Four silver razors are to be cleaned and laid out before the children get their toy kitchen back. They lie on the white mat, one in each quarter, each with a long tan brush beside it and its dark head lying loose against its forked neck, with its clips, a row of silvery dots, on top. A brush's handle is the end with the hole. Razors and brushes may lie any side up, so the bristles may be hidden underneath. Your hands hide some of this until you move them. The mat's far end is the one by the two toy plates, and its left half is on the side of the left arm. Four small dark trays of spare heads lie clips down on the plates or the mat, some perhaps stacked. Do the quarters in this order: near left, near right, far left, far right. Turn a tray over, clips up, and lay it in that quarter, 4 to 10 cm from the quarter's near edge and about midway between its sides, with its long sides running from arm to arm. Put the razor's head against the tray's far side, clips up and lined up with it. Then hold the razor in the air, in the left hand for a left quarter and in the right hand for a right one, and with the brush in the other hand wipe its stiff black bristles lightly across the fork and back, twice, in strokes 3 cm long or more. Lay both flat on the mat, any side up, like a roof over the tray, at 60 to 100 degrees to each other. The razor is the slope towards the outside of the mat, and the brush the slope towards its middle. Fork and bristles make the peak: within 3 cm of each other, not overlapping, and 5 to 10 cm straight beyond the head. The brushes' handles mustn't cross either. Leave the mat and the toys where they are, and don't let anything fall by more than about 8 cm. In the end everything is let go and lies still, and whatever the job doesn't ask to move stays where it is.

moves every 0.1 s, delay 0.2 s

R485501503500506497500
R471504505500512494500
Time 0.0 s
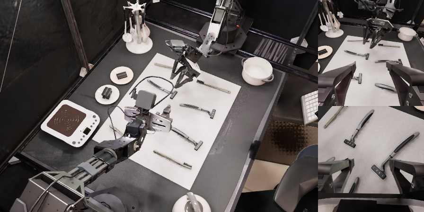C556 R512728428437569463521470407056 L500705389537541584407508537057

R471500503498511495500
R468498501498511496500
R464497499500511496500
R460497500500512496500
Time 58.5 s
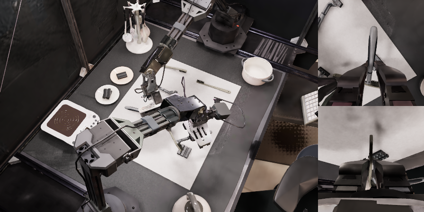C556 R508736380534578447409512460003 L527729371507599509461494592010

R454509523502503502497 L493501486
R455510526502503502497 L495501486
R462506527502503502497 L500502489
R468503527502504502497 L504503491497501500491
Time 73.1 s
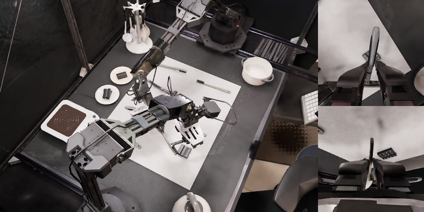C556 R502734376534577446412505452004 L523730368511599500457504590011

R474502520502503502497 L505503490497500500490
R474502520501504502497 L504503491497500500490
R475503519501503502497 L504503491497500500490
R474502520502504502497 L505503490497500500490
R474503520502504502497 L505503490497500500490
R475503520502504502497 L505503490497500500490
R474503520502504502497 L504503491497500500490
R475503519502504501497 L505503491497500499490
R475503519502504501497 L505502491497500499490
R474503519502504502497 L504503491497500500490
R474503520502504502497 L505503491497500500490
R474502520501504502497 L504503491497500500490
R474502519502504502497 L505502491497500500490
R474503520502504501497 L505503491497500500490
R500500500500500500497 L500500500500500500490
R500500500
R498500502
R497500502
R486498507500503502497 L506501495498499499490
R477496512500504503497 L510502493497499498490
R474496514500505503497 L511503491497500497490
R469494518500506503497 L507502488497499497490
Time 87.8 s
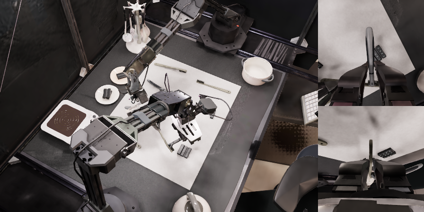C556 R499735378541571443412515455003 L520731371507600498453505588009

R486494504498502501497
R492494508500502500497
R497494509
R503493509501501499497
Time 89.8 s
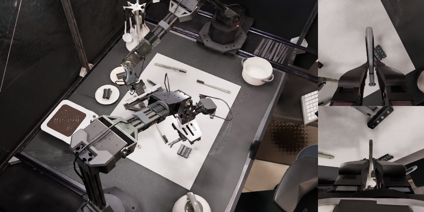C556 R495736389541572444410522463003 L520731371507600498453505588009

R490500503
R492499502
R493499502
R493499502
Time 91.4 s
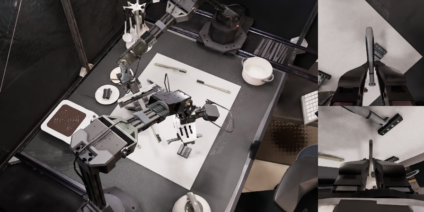C556 R489737393538573443408520465003 L520731370507600498498502600009

R490482533501495511497 L500499502503538499492
R492486536501493512497 L501499502503542499492
R492489534501494511497 L502498502503538499492
R491492537502494511497 L502498503503539499492
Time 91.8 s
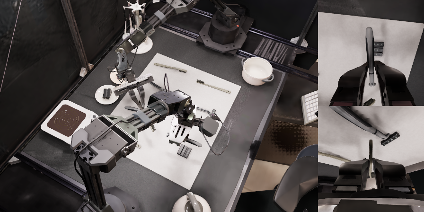C556 R484733403532578445409508459003 L520732370506600497552499585009

R491494540502492512497 L501498503503543499492
R492494536502492511497 L502498502503539499492
R491499538503492510497 L494502499504522498492
R493504540503491510497 L486505496504509497492
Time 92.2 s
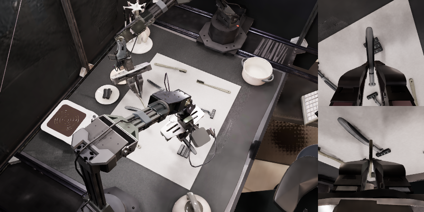C556 R481732416526582449413497451003 L520731370507600498588495547009

R494504537503492509497 L483506495504503498492
R497510532503492507497 L477509489502504499492
R501515527503491505497 L474513483501507500492
R504516523503491503497 L472514481500507501492
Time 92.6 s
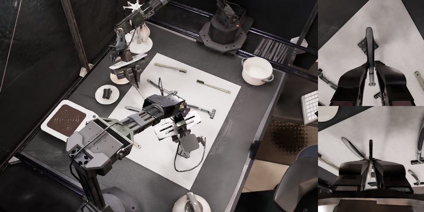C556 R478734427522586454420489441003 L515734369509600502592491538009

R503513520502493502497 L478511485500505501492
R501507512501497501497 L485512488498503502492
R500503506 L489513490496502503492
R500501502501500500497 L491513491495502503492
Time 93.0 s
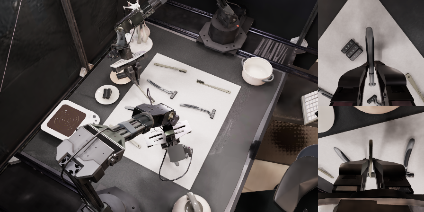C556 R478737433523587457426487434003 L508738364508600502595491530009

R500501502 L491514492495502504492
R499500501500500501497 L493512492496501503492
L495511495496500503492
L496511497496500503492
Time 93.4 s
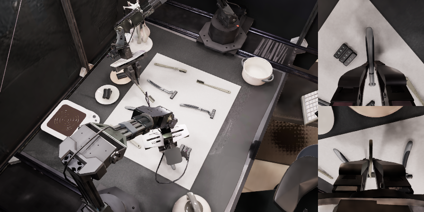C556 R478737433523587457426487434003 L507741363506600498596495528009

L497512497496501503492
L499510500497500502492
L500505502
L500502502
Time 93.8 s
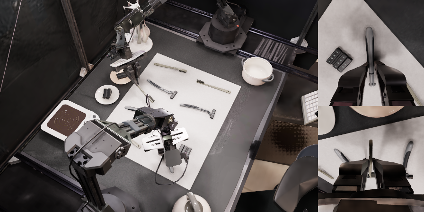C556 R477738433523587457426487434003 L506745361503600494596499528009

L500500502
hold
hold
hold
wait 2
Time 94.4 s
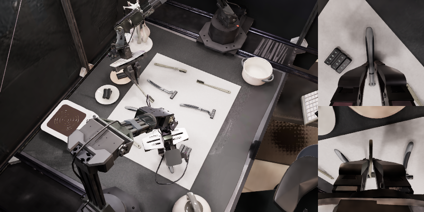C556 R477738434523587457426487434003 L506745362503600494596499528009

hold
L500500500500500500514
L500501500500500500513
L500501500500500500510
hold
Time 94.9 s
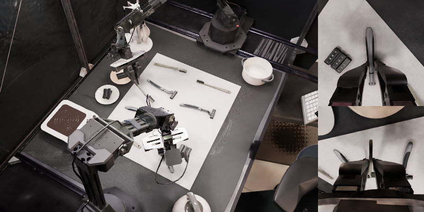C556 R477738434523587457426487434003 L506746362502600493596499528019

hold
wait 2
R502494498501496503497
R503488495501492507497
R506485492501486510497 L498491499502500499500
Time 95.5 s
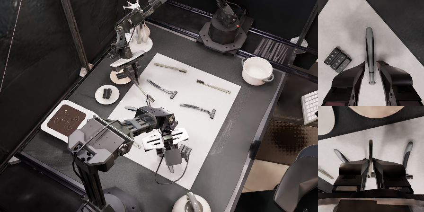C556 R477737434522588457427486434003 L506746362502600493596499528020

R511485487501482511497 L495482500505500497500
R512484485501481511497 L484479506506494497500
R511484486500481511497 L471482511505489499500
R507488489500487508497 L474489509502489500500
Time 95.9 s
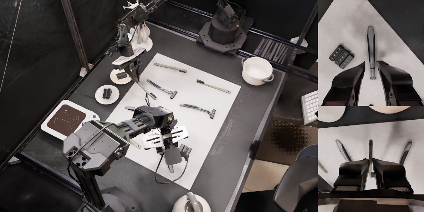C556 R479732432518591462442478421003 L505741363506600499596495529020

R507490490500488507497 L474492511502488501500
R508491491501487508497 L472492514502486501500
R509491491501487507497 L472493514501486500500
R510490489500486508497 L470492516501485500500
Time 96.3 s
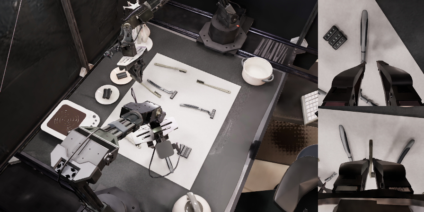C556 R481729430515592465458474413003 L495737369506600503590494543020

R509490489500485509497 L468491518502483501500
R508492490500487507497 L474491517502486501500
R509491490500487508497 L472493517502485501500
R509490489501485509497 L469494518501484501500
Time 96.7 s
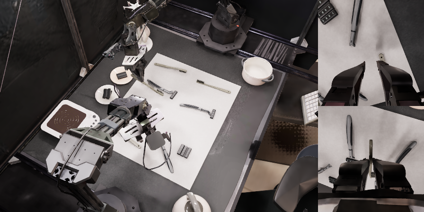C556 R483725428512594467476471408003 L484735375504600505581494558020

R508490489500487508497 L473495516501486501500
R509491489500487508497 L472495517501486501500
R508489489500485509497 L471493519501485501500
R507492491500487507497 L473494516501486501500
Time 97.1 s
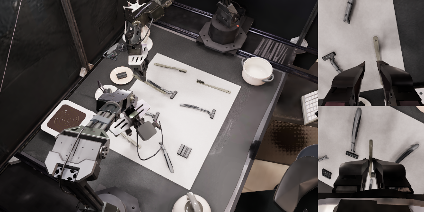C556 R485722426507595469494469405003 L475733380502600506570494571020

R508492490501488507497 L473495520501486502500
R508491490500487508497 L473495525502487503500
R508491489500487508497 L474496526502487503500
R508491489500487508497 L472497527501487503500
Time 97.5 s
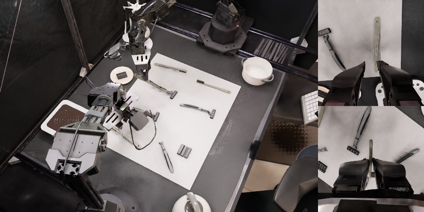C556 R487718424503595470512470405003 L465732387499600508557495582020

R509491489500486508497 L472497530501486503500
R509491490500487508497 L473496530501486503500
R509492489501487508497 L473496531501486503500
R508492489501486508497 L472495532502487504500
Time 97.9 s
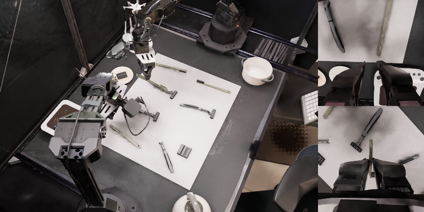C556 R489714422498595470529471409003 L455731397494600508543496590020

R507492489501486508497 L473495531502487503500
R508496488502485507497 L481498534502488504521
R508502487503485506497 L487502538502488505522
R508504487504486505497 L493503536502491505512
